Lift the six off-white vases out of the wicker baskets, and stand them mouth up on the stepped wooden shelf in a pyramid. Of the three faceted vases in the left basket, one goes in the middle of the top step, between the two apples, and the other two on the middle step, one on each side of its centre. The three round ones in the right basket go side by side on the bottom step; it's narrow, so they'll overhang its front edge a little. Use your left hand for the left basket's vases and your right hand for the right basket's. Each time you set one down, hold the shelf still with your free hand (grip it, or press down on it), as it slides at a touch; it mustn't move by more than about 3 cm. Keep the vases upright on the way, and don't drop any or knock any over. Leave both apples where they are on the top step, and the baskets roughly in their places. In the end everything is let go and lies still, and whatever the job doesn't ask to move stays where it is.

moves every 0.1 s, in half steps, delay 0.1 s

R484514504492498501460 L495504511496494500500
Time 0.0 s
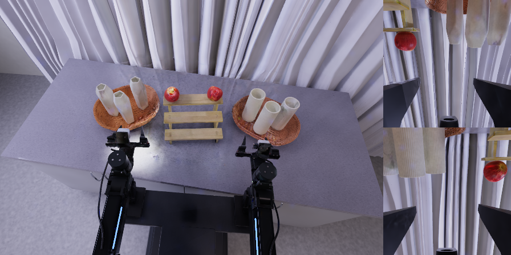C558 R572691353510504599400500510084 L442685366503502600400499503084

R469526509486496501460 L490506521492488499500
R450546519476494501460 L478508539486476498500
R436554527470494501460 L471502549484468498500
R428558538468494501461 L468500558483464496500
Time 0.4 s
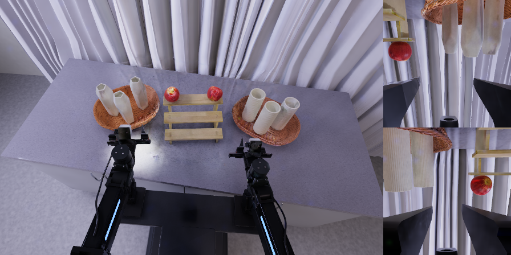C558 R563699355503519598400502502031 L440690371495513599400499495084

R427550548470496503477 L466500560483462494500
R426538560474496505500 L466504562483462492500
R427536566477494507500 L466508560483462492500
R433538567476494505500 L468512558483464490500
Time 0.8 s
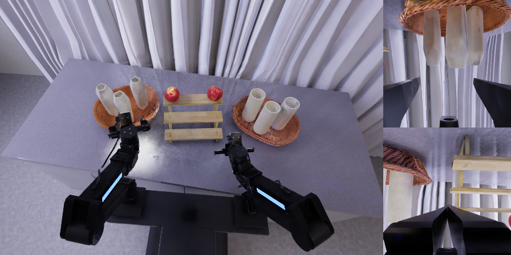C558 R548713363498544590400504495000 L434692382474527593404499473084

R435540567476492505500 L470514556481464490500
R450530556482494504500 L469518552481464488500
R462522540486496503500 L469520546481466488500
R482510522494498503500 L473518533485472490500
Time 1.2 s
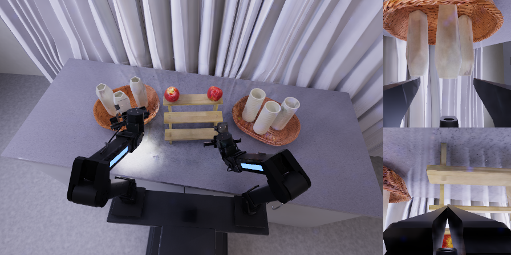C558 R538720373493556582401502490000 L430694393458540581411501454084

R493504509 L480514524489478493500
R498498504 L487508511494486497500
R498498504 L490504503498494500500
R500498504 L494502499
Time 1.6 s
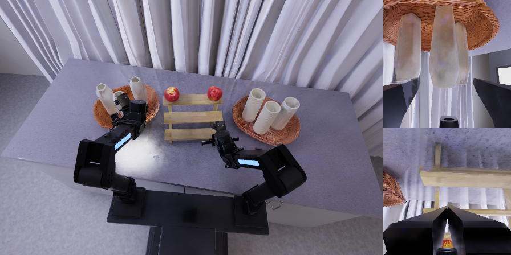C558 R536721375492558581401502489000 L428697397451548573417501444084

R500498504 L494500501
R500498504 L496502498
R500498504 L496502498
R498498504 L494504499
R498498504 L494504501
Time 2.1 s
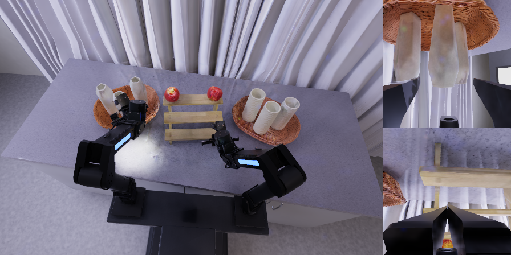C558 R536721375492558581401502489000 L427697397451547573417501444084

R500498504 L496502500
R500496504 L496502500
R498496504 L496502500
R498496502 L496502500
R498496502 L496502500
R498498502 L496502500
R498498502 L496500500
R498496502
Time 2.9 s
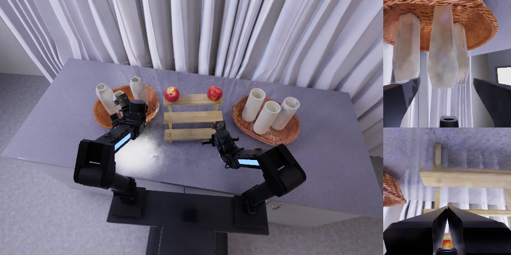C558 R536721375492558581401502489000 L427697397451547573417500444084

R498496502
R498498502
R498498502
R498496502
R498496502
R498498502
hold
R498496502
R498496502
R504512522 L490504521
R510528541 L482508540
R511544547 L476512559
R507550546 L475516565
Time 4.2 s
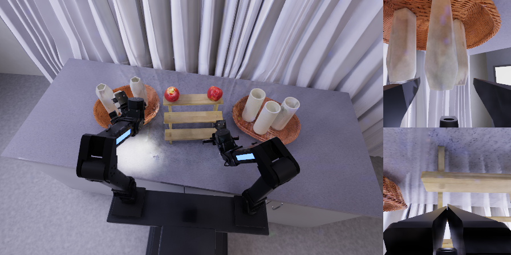C558 R538726379493559580400501490000 L424698401449547572418500442084

R503544526502498500500 L473512563
R499534508500498498500 L474512557
R501528492496498496500 L475514551
R506540477487498495500 L475516547
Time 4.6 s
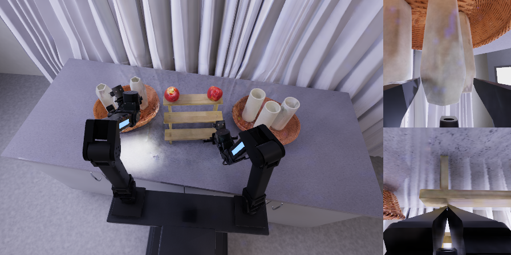C558 R539733383492558581400501490000 L418701412449547572418500442084

R510550465479498492500 L476516543
R511558457475498491500 L478514541
R514558458473498491500 L491508525500502498460
R514556458475498491500 L501506510500502498460
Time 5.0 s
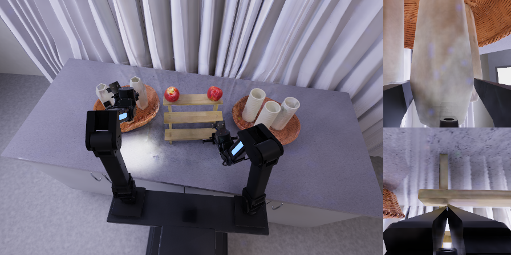C558 R539733384492556582400501490000 L412703420449547572418500442077

R514556458473498491500 L506504503498502498460
R514556458473498491500 L506506501498502498460
R514556458473498491500 L506508501498502498460
R514556458473498491500 L506508501500502498460
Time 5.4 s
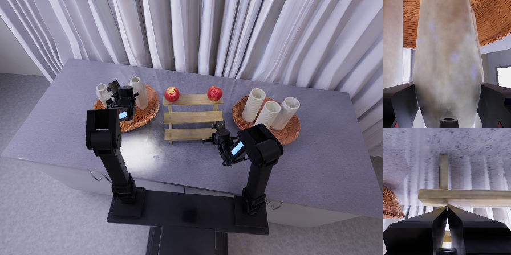C558 R539733384492556582400501490000 L412703421449547572418500442058

R514556458473498491500 L506488499
R514556458475498491500 L506468499
R514556458475498491500 L506426501
R514556458475498491500 L505392506
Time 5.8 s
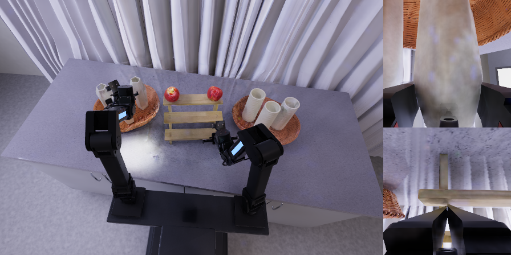C558 R539733384492556582400501490000 L412700420449549571418499442058

R514556458473498491500 L526380495502510500490
R514556458473498491500 L544390483498516498490
R514556458473498489500 L585420467496530498490
R514556458473498491500 L616442457498540498490
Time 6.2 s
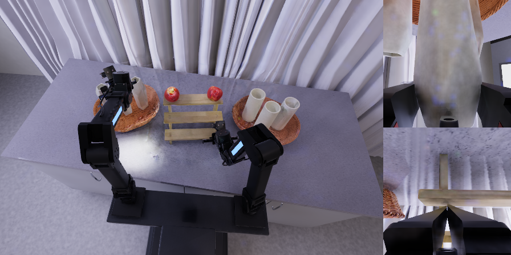C558 R539733384492556582400501490000 L417678419454547575415500447058

R514556458473498491500 L632462452498546498490
R514556458475498491500 L634470452498546498490
R514556458475498491500 L631470450498546500490
R514556458475498491500 L633468450498546500490
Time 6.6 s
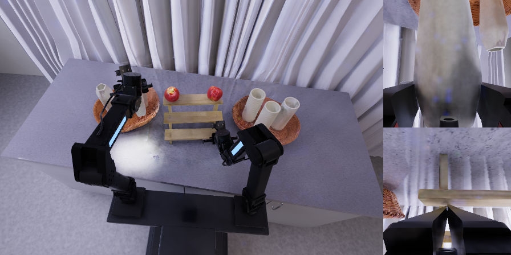C558 R539733384492556582400501490000 L441669410476548585404501473058

R514556458473498491500 L631468450500546500490
R514556458473498491500 L631466450500546498490
R514556458473498489500 L634458458502546498490
R514556458473498491500 L639456465502546498490
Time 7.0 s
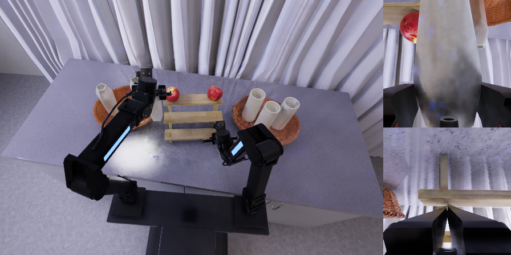C558 R539733384492556582400501490000 L466664401501549587400500502058

R514556458473498491500 L639458487502546498490
R514556458473498491500 L640460507500546498490
R514556458473498491500 L625464543502540498490
R514556458475498491500 L612474571500536498490
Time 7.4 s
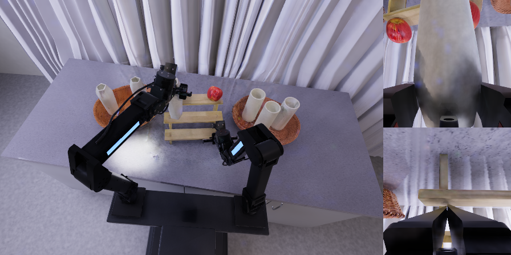C558 R539733384493556582400501490000 L492657401526549583404501529058

R514556458475498491500 L584490586502524498490
R514556458475498491500 L564502588502516498490
R514556458473498491500 L542506574502508498490
R514556458473498491500 L533502561504504498490
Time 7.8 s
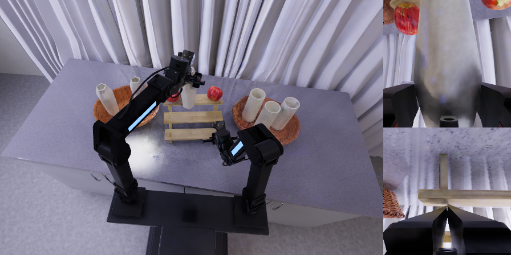C558 R539733384492556582400501490000 L506658417536550579409501541058

R514556458473498491500 L519494530504504498490
R514556458473498491500 L511490511504504496490
R514556458473498491500 L508486501504504496490
R514556458473498491500 L506486501
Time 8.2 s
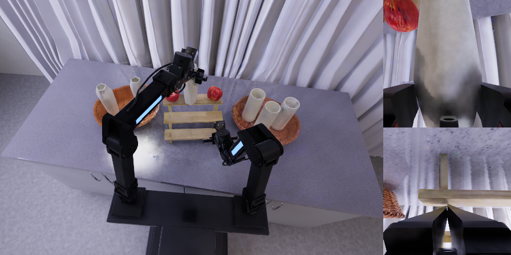C558 R539733384492556582400501490000 L508660422536550579409500541058

R514556458473498491500 L508486501
R514556458473498491500 L508486501
R514556458475498491500 L508486501
R514556458475498491500 L508486501
R514556458475498491500 L508488501
R514556458473498491500 L506490501
R514556458473498491500 L504494500
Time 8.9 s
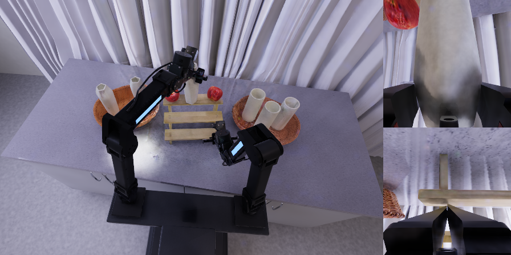C558 R539733384492556582400501490000 L509658423537549579409501542058

R514556458473498491500 L502496500
R514556458473498491500 L502496500
R514556458473498491500 L502496500
R514556458473498491500 L502496500
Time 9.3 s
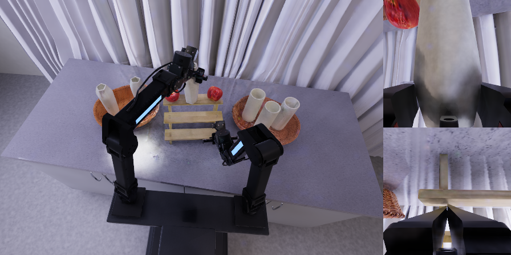C558 R539733384492556582400501490000 L509658423537549579409501542058

R514556458473498491500 L502496500
R514556458473498491500
R514556458475498491500
R514556458475498491500
R514556458475498491500 L507506507
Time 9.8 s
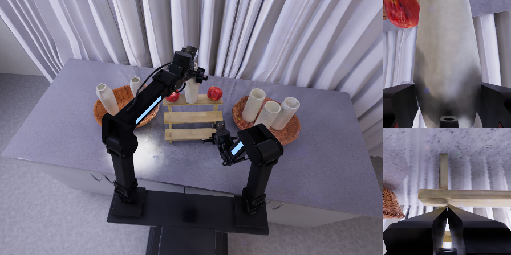C558 R539733384492556582400501490000 L509658423538549579410501543058

R514556458473498491500 L512512515
R514556458473498491500 L512522515
R514556458473498491500 L509532509
R514556458473498491500 L504532504
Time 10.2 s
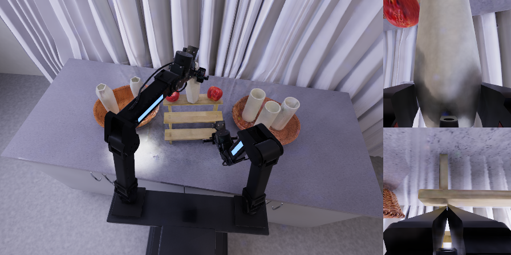C558 R539733384492556582400501490000 L510660425538548579410501543058

R514556458473498491500 L504534502
R514556458473498491500 L504524500498500500515
R514556458473498491500 L502512500498500500515
R514556458473498491500 L502510498498500502513
